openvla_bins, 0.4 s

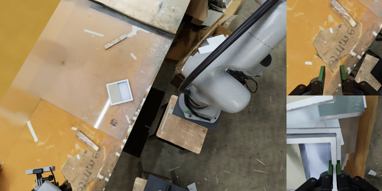R 549 -95 1210, -3 21 98, 74 66 -12, 9. L -307 335 716, -4 4 100, 98 -18 5, 32. Camera 1007, 0 -23 -97

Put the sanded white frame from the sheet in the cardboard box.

128 129 128 129 128 128 0 128 128 128 128 128 128 89
